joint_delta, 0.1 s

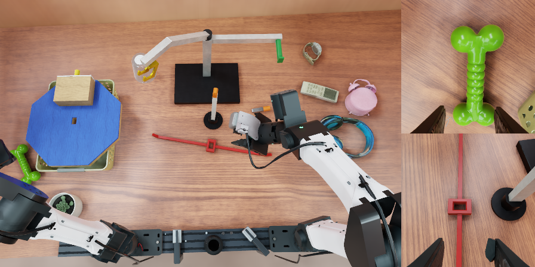R joints 16 84 47 -26 -39 -53, 281 -68 117, 18 69 -70, 97 -23 3, 40. L joints 58 115 92 -59 5 26, 231 596 93, 14 8 -99, 52 -85 1, 39. Camera 33 31 895, 32 0 -95, -2 -100 -1

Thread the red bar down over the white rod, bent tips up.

R509521471534494504499 L500500500500500500501
